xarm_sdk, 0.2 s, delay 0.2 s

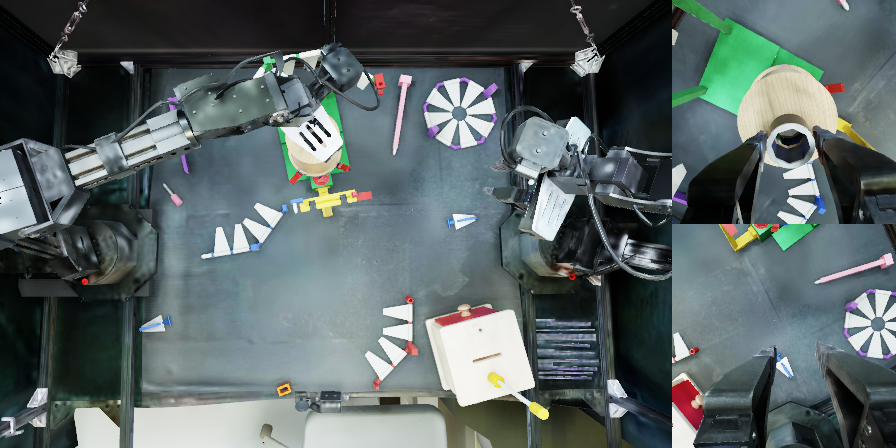R 93 -242 301, 22 47 -85, 92 -40 1, 30. L 204 31 202, 18 -20 -96, -76 -65 0, 36. Camera -20 6 857, 9 -2 -100, -1 -100 2
right.set_servo_cartesian([93.2, -241.5, 301.2, 179.4, -31.3, 66.7])
right.set_gripper_position(409)
left.set_servo_cartesian([204.1, 31.2, 202.3, -180.0, -15.7, -49.1])
left.set_gripper_position(492)

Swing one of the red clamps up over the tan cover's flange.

right.set_servo_cartesian([93.0, -241.3, 301.4, 179.5, -31.2, 66.6])
right.set_gripper_position(408)
left.set_servo_cartesian([202.9, 31.9, 201.3, -180.0, -15.5, -49.1])
left.set_gripper_position(660)
